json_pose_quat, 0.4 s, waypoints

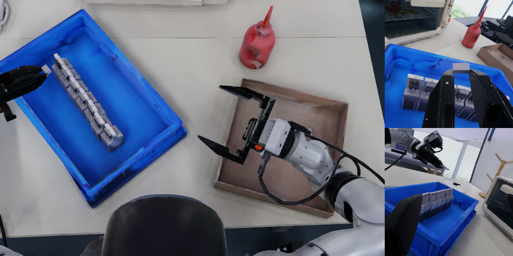R 277 -84 166, 33 92 20, 86 -38 33, 81. L 348 199 154, 53 -83 -19, -76 -56 33, 15. Camera -1 0 861, 34 -6 -94, -1 -100 6
{"right": {"position": [0.277, -0.084, 0.166], "rotation": [0.333, -0.447, -0.446, -0.701], "gripper": 0.081}, "left": {"position": [0.348, 0.199, 0.154], "rotation": [0.398, 0.729, -0.249, 0.498], "gripper": 0.015}}

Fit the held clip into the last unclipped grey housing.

{"right": {"position": [0.279, -0.086, 0.166], "rotation": [0.327, -0.450, -0.444, -0.702], "gripper": 0.082}, "left": {"position": [0.367, 0.245, 0.127], "rotation": [0.257, 0.741, -0.337, 0.522], "gripper": 0.000}}
